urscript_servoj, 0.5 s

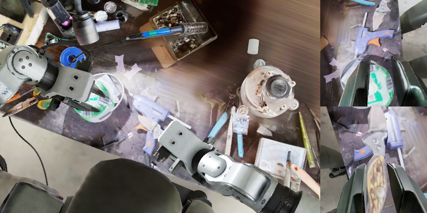R joints -59 -53 64 -36 66 50 -6, 182 -5 99, 15 59 -79, 96 -29 -4, 22. L joints -8 79 -6 -13 -35 7 -71, 196 157 147, -1 -74 -67, -100 -2 4, 24. Camera 111 -7 1017, 14 6 -99, 39 -92 0
servoj([-1.0251, -0.9242, 1.1088, -0.6282, 1.1541, 0.8727, -0.1010]) # right
rq_move(186) # right
servoj([-0.1395, 1.3826, -0.1083, -0.2297, -0.6064, 0.1224, -1.2365]) # left
rq_move(180) # left

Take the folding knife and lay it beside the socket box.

servoj([-1.0872, -0.9211, 1.1039, -0.6505, 1.1464, 0.8949, -0.0491]) # right
rq_move(255) # right
servoj([-0.2918, 1.3373, -0.2216, -0.3264, -0.5719, 0.2237, -1.2170]) # left
rq_move(183) # left
